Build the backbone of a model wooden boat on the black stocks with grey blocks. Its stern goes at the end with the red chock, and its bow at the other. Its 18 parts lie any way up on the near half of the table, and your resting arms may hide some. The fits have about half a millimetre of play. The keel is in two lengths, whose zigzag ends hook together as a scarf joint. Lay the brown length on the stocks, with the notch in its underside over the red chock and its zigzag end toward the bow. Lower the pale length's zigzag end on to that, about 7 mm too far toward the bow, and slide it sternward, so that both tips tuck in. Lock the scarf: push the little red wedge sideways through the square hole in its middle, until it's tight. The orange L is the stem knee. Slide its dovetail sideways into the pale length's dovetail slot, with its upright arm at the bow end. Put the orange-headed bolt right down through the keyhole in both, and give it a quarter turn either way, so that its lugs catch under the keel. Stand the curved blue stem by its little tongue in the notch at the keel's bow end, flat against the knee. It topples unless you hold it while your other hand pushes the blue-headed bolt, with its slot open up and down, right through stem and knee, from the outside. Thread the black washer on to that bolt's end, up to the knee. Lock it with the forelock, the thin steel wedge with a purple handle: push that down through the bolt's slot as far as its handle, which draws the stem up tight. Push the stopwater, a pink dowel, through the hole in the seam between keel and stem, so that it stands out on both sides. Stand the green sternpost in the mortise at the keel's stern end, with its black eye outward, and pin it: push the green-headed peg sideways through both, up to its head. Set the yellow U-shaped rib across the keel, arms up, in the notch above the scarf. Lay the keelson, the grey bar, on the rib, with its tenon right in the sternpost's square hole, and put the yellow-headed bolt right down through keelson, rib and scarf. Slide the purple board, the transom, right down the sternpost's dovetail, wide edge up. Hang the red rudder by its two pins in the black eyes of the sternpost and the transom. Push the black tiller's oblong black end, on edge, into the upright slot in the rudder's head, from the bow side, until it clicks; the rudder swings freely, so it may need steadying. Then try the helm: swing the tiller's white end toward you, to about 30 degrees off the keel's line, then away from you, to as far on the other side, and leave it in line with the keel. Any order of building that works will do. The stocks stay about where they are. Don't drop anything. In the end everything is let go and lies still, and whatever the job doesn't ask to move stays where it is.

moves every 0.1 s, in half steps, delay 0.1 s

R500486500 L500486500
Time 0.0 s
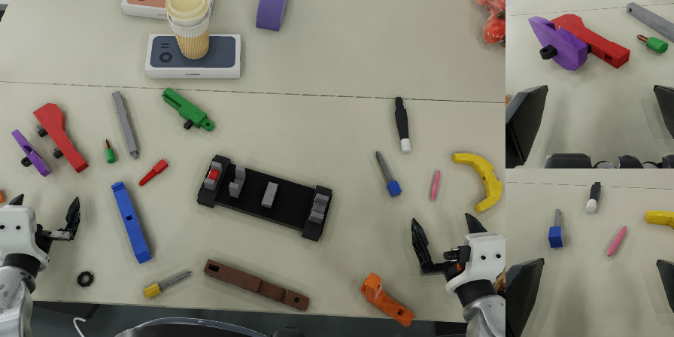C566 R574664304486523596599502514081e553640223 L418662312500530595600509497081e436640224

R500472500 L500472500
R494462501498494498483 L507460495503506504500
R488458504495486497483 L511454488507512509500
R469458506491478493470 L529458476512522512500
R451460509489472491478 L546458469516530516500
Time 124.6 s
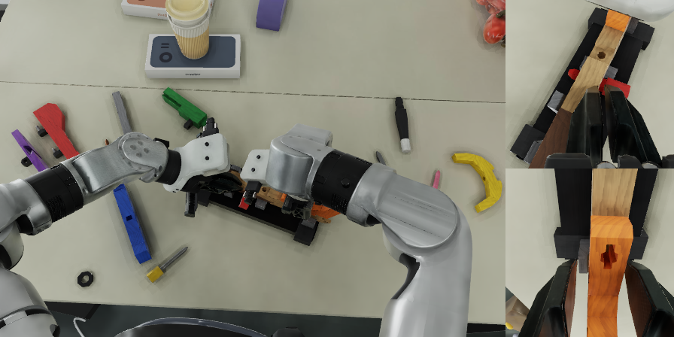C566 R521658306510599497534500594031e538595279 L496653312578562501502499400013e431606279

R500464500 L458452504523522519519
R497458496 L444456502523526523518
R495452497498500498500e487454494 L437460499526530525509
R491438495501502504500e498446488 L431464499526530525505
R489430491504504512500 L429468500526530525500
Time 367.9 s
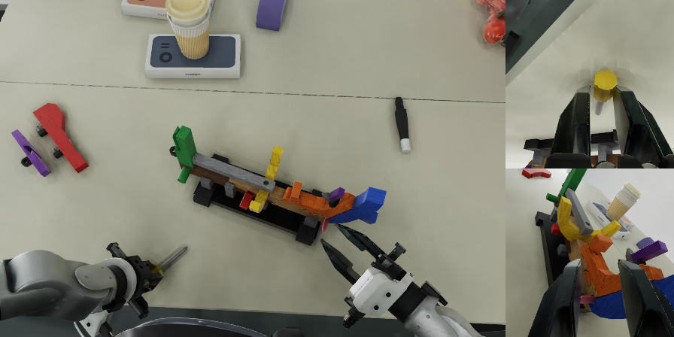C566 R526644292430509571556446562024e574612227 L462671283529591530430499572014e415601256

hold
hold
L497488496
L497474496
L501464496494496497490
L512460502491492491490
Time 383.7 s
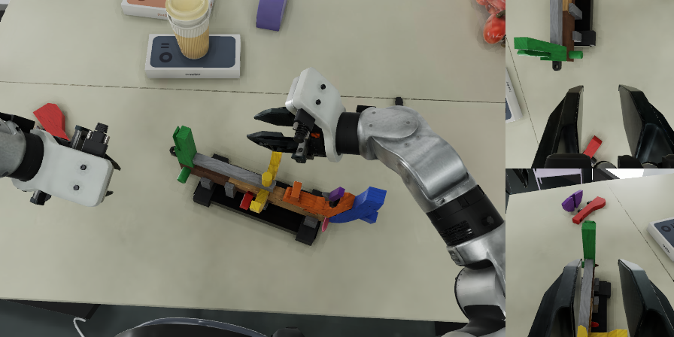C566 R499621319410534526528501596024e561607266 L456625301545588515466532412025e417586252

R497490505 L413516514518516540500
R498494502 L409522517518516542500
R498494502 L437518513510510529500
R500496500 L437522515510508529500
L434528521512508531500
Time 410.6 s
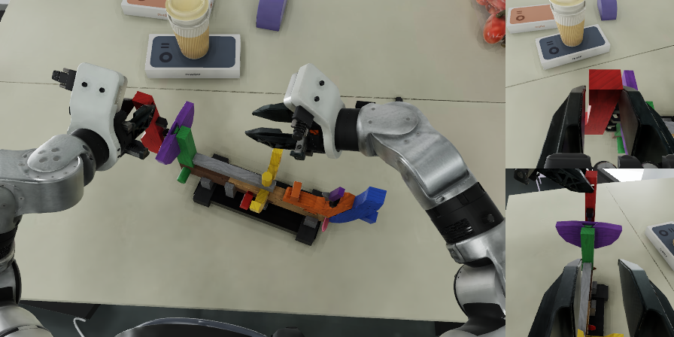C566 R498620320410533527528499596024e561606267 L465622330532549581593499464022e426621268

L500504500
L500506500
L498510500
L498512500
L498512500
L498512502
L498514502
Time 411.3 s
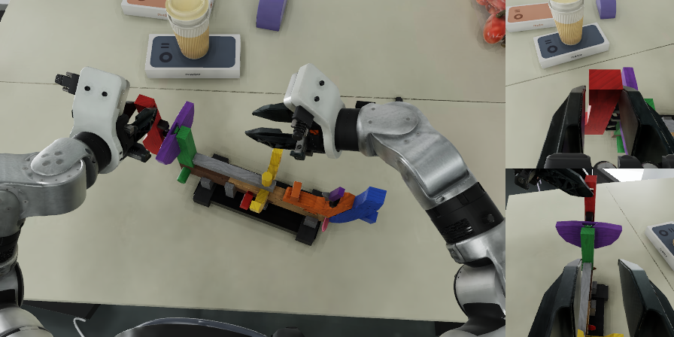C566 R498620320410533527528499596024e561606267 L465624330532549581593499464022e426622268

L498516500e496508488
L498518500e494510485
L500520498502500500490
L502516500
L502512500
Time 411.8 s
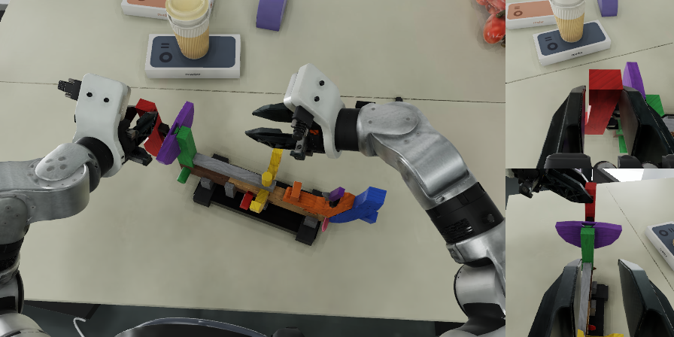C566 R498620320410533527528499596024e561606267 L465627330532548582593499464022e425623266

L500510500
L500510498
L500508498
L500504500
L500504500
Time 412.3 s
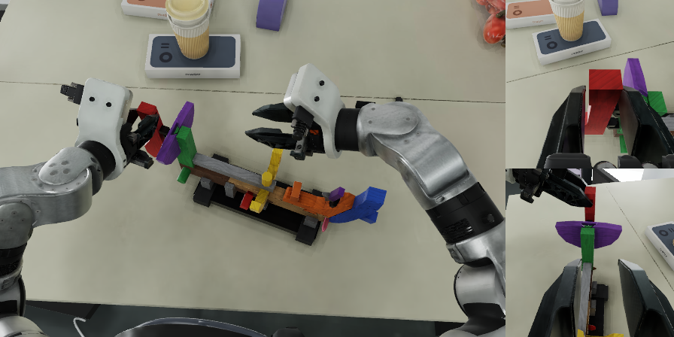C566 R498620320410533527528499596024e561606267 L465627330532548582593499464022e425625265

L500504500
L500504500
L500504500
hold
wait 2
R505500503498506500500 L500502500500500500514
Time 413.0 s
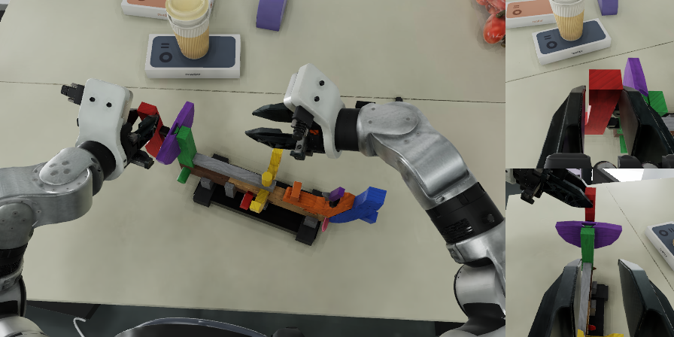C566 R498620320410533527528499596024e561606267 L465628330532548582593499464022e426625265

R509500507498510500500 L500500498500500500511
R526502515496520501500 L500500500500500500508
R541502523494524501500
R561508530494530499500 L495494491
R569510533494532499500 L492490483
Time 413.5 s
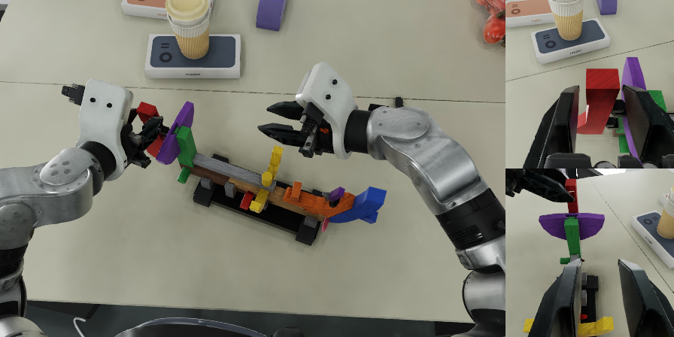C566 R505621324415536538541501591024e563606264 L465628329532548582593499464032e425625264

R565512531494528499500 L491486479
R563514530496528501500 L491486479
R569518529496528501500 L491486477500500502500
R575520530496530499500 L490486475
R575518530496532499500 L491486479503504508500
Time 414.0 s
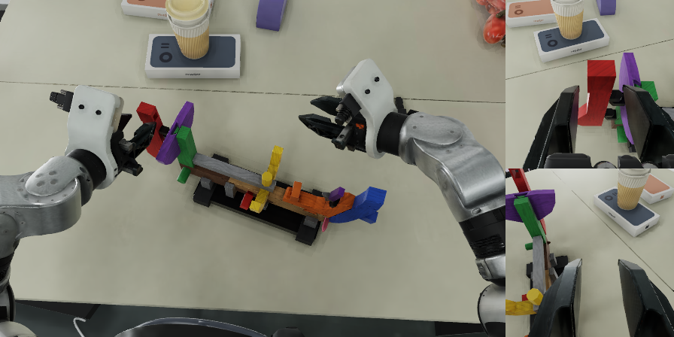C566 R520626330426540554560503580024e566607261 L463625325532548582593499464032e423623262

R577524528496534499500 L493488481505510509500
R574526522496532499500 L494492483508512511500
R571528520496530501500 L496494482510516513500e485492476
R573530518496532501500 L492494487512518514500e482492472
R571530516498530498500 L494492489514518514500
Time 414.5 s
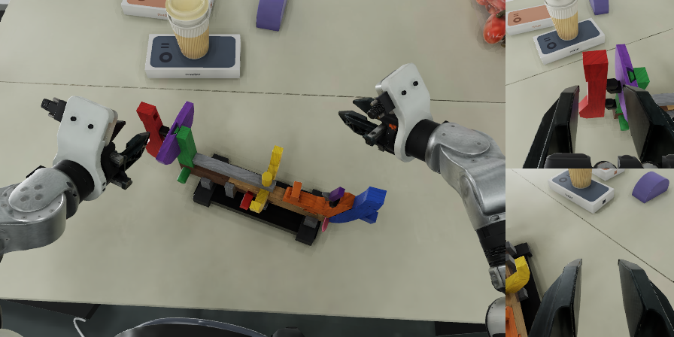C566 R536633334441544568577504563024e568608258 L462624320537547580589508454032e420622258

R570534512498532498500 L495488491516518514500
R570538512498534498500 L493490491517520518500
R564536509498532498500 L493494493516518516500
R562538508498532498500 L491492493518518516500
R561544504498532498500 L495490491518520516500
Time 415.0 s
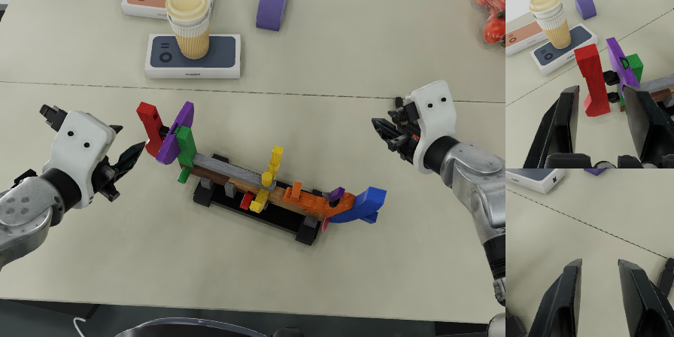C566 R550642336460548578590503544024e568611255 L462624318545543578579521443032e418621252

R557544502498530498500 L495488493516518516500
R552546499498530498500 L495488493518518516500
R552548497498532498500 L495492491516518516500e487482465
R546548496498530500500 L495494491516518514500e489484467
R538540499498526500500e491530495 L497490492514516512500
